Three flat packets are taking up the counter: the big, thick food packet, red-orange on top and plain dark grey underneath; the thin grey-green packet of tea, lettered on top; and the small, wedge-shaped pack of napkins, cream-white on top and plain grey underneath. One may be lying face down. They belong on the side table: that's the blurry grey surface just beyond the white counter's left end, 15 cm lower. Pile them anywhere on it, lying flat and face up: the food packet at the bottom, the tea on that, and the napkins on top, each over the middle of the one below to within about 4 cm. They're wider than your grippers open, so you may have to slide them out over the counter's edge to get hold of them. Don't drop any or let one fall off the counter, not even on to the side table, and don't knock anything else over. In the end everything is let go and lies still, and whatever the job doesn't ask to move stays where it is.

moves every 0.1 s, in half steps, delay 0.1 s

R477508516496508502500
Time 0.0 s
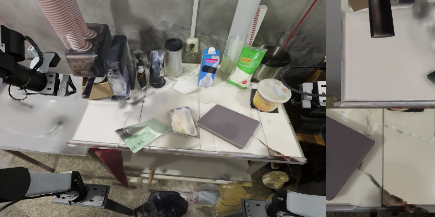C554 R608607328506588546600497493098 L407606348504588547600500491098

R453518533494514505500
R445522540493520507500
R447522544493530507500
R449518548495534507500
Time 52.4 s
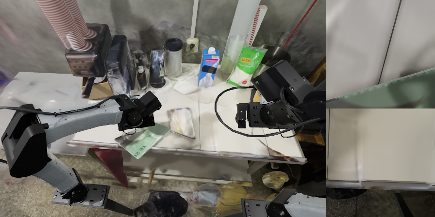C554 R565615318503589546600499496098 L464659346485587548598508516097

L491486464525542530500
L490486466525540530500
L490488466527540531500
L490488466527540531500
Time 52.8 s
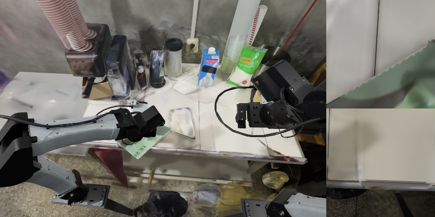C554 R565615318503589546600499496098 L468657340489578562598517496097

L490490466527540534500
L490492469527538534500
L489494468529538535500
L489494468529538535500
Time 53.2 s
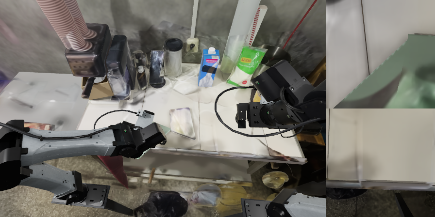C554 R565615318503589546600499496098 L471655334495567574593530479097

L489494468529536535500
L487496469531536536500
L487500469530536538500
L486502468530536541500
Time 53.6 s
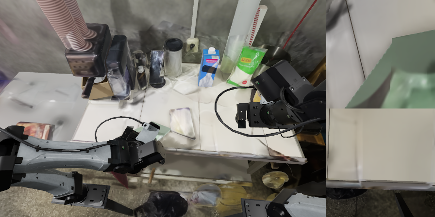C554 R565615318503589546600499496098 L473655329503556583584543467097

L486504468530534541500
L486506468530534541500
L486508468530534541500
L486512468531534543500
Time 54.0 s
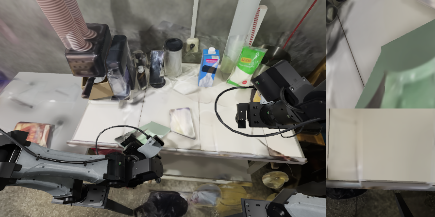C554 R565615318503589546600499496098 L476655322515543589568560459097

R470494501504498501500 L484514471529530545500
R440490499506496502500 L481516475528528544500
R433486502508498503500 L479516481524522539500
R429478507511502505500 L479522481523520541500
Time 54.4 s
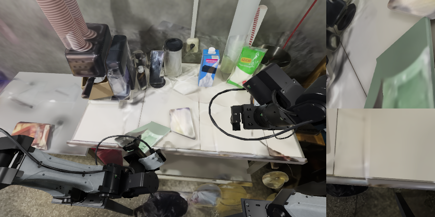C554 R559616317502589545600498500098 L478656316525534591552574458097

R427470507514502508500 L483526478523522541500
R432472506513502506500 L482528480521520539500
R431472505511504508500 L479532481523520543500
R423470505513504509500 L482532480524520542500
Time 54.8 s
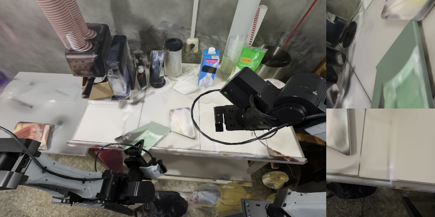C554 R547614318499588548600500503098 L479658312532528590539583460097

R432472503511502508500 L483532483524518539500
R431476505513502506500 L480538483526516543500
R426474504513502506500 L480540483528516544500
R430474502510502507500 L479540485527514541500
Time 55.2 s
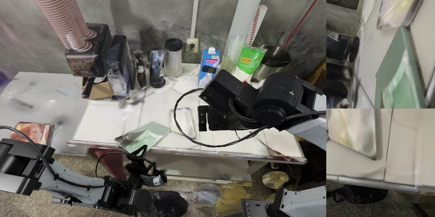C554 R534612318495586551600503505098 L481661308539522589526591466097

R429474504510502507500 L477546491527510541500
R432474503510502507500 L476550496527508541500
R433476502510500507500 L476550500526506540500
R458484500509502504500 L473536503522504535500
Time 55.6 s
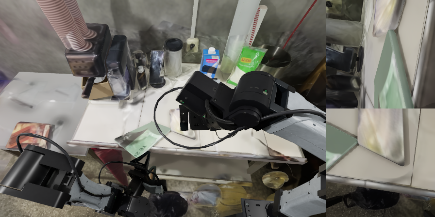C554 R522609318491584554600506507098 L482667305542517589514596475097

R467484501508502503500 L474534506519500533500
R467480501508502506500 L475534507515498528500
R464482502507500505500 L477534508514496522500
R468486500506500502500 L483526507510496517500
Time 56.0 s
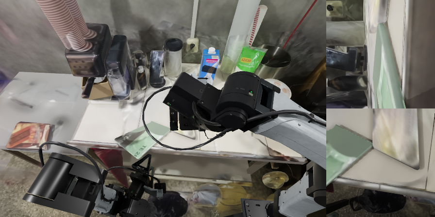C554 R515608318489582555599508508098 L480672305541515590503598483097

R476488500506500502500 L485522507510496517500
R478488499506500502500 L489516505508498510500
R480486501506500502500 L489516505508498510500
R479486502506500502500 L488518506508498513500
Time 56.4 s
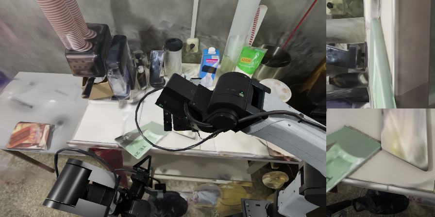C554 R512608318488582556599508509098 L480675305539513591500599486097

R480488501 L489518505508498513500
R486490500 L489512505506498512500
R491490499 L489506505505498511500
R496492499 L489502505503498507500
